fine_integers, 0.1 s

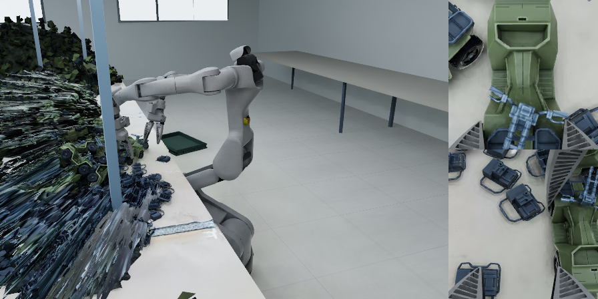R 265 -18 110, 1 44 -90, 100 0 1, 75. L 361 115 54, 0 -22 -97, -100 -3 0, 82. Base. Camera -921 1817 839, 35 -87 -34, -93 -37 0
26513,-1777,10989,-19764,-19728,-4696,7475,36056,11472,5401,21321,-20704,2363,8241,0,0,0

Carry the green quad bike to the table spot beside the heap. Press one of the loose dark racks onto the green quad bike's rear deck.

23038,-2334,9692,-19893,-19629,-4741,8580,36056,11470,5401,21298,-20716,2356,6626,-2,1,2
